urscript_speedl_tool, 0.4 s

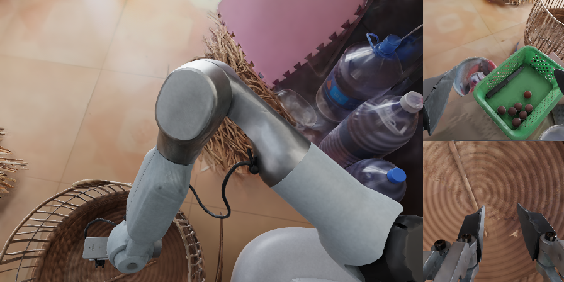R -274 869 -25, -36 93 -8, -5 6 100, 32. L -143 466 -758, -66 59 46, 58 1 81, 92. Camera 1189, 0 93 36, 100 0 0

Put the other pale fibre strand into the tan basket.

speedl(in_tool([0.052, 0.079, -0.220, -0.16, 0.18, 0.47]), a=5) # right
rq_move(163) # right
speedl(in_tool([0.000, 0.000, 0.000, 0.00, 0.00, 0.00]), a=5) # left
rq_move(0) # left
